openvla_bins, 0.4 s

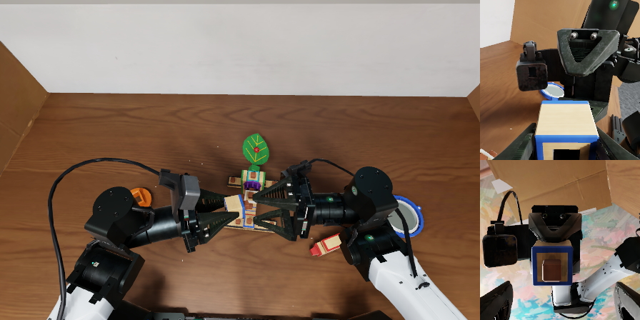R 37 92 480, -100 3 3, 4 75 66, 66. L -17 89 476, 97 -19 17, 25 65 -72, 31. Camera 754, -2 -49 -87

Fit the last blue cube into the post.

128 128 129 127 128 128 189 126 113 129 182 117 131 0
